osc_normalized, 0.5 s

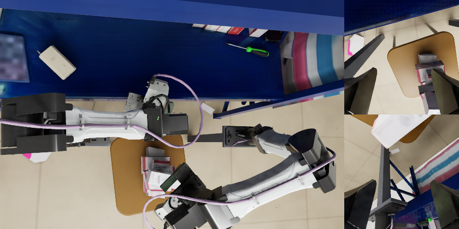R -140 -44 77, 7 9 -99, 74 66 11, 87. L 59 97 48, 43 -8 -90, -20 -98 -1, 87. Camera -28 197 849, 12 -23 -96, 1 -97 24

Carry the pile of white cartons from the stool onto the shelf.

[-0.370, 0.080, -0.236, 0.024, -0.077, 0.380, -1.00, -0.210, -0.138, -0.205, -0.037, -0.048, -0.066, -1.00]
